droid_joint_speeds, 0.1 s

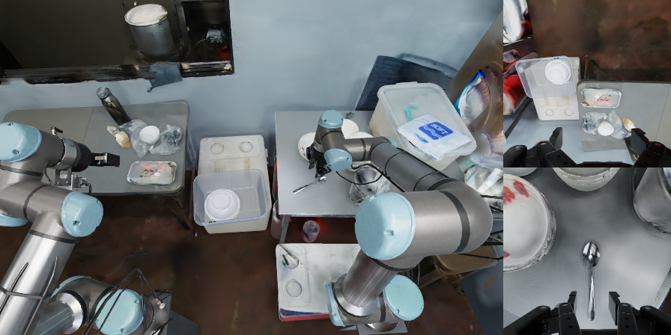R joints 91 -80 112 -122 -90 -112, 503 -256 114, 1 1 -100, -92 -39 -1, 44. L joints 72 -126 113 -103 -83 -15, 372 450 413, 46 -2 -89, 3 100 0, 88. Camera -119 20 1069, 57 -1 -82, -5 -100 -2

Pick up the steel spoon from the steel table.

[-0.02, 0.09, 0.10, -0.19, 0.00, -0.03, 0.50, 0.00, 0.00, 0.00, 0.00, 0.00, 0.00, 0.00]
